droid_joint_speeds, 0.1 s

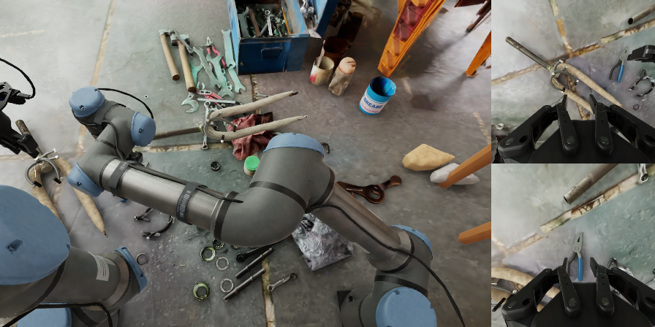R joints -24 -147 -42 -81 90 88, 459 334 52, 0 0 -100, -38 -93 0, 50. L joints -51 -87 -111 -72 90 54, 427 570 181, -1 0 -100, -26 -97 1, 48. Camera 12 -6 880, 47 -4 -88, -2 -100 4

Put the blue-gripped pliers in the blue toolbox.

[0.00, -0.03, -0.08, 0.10, 0.00, 0.00, 0.43, 0.00, 0.00, 0.00, 0.00, 0.00, 0.00, 0.45]
